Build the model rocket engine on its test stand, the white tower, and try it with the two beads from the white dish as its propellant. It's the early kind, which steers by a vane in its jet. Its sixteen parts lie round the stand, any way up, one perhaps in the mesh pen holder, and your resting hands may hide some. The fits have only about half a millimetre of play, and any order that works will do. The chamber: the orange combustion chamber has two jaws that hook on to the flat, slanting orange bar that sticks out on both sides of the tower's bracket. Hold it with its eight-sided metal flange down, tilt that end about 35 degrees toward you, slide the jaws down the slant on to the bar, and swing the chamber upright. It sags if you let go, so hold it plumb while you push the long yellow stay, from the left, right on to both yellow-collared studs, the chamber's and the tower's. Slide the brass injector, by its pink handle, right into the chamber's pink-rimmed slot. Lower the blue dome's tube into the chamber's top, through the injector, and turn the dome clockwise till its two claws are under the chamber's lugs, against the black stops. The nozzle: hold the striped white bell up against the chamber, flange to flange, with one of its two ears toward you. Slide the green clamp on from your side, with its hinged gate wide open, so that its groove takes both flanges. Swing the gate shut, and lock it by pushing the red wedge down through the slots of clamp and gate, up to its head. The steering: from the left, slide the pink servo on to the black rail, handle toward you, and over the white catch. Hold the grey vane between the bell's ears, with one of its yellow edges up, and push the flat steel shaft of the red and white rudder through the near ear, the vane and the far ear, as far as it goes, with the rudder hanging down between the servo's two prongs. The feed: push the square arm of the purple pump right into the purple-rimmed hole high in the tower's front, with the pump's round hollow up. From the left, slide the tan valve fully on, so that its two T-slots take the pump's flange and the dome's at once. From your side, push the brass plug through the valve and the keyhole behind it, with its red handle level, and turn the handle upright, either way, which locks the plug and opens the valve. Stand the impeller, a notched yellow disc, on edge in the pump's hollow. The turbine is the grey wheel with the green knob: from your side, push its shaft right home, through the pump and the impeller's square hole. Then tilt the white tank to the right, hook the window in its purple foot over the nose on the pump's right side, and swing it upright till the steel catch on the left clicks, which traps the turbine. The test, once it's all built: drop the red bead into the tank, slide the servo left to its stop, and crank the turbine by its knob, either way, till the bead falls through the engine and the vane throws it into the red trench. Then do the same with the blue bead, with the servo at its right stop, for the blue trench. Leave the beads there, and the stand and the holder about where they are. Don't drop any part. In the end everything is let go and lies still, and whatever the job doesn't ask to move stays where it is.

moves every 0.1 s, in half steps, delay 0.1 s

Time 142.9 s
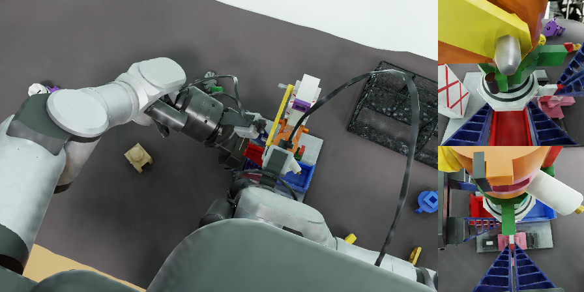C571 R521709295518586547592502461006e567642238 L527713309582545465461499408049e446633293

hold
hold
R500500502500500500514 L500500500500500500514
R500500502500500500509 L500500500500500500509
R500500500500500500505 L498500500
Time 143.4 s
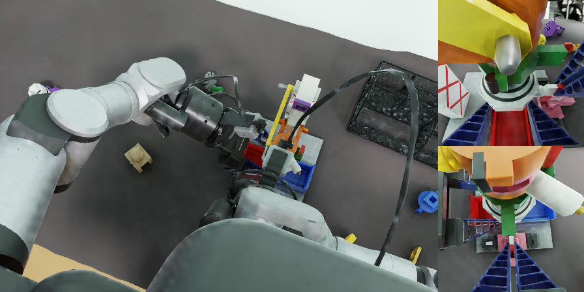C571 R521710295518586547592502461012e567641238 L527713309582545465461499408055e446633293

hold
R496486493 L487494507
R494474485e505486513 L476488512
R485464483501504504500e504486516 L463478516500492502500
R479460481502508508500 L456472515501488504500
